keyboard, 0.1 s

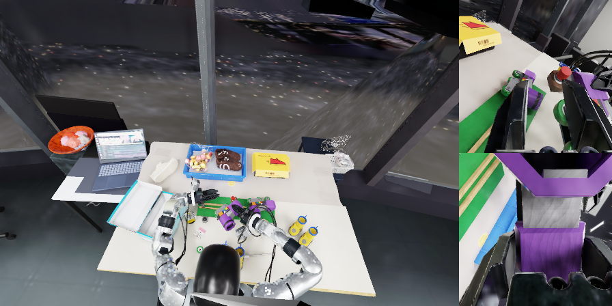R 53 838 425, -72 29 63, -36 -93 1, 51. L -32 811 490, 96 2 27, 25 -43 -87, 28. Camera 1019, 3 74 67, 100 -3 0

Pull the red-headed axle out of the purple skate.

R> a3 f4 s17 k1 q7 j4 x41 L> a2 f5 s23 i5 e4 j2
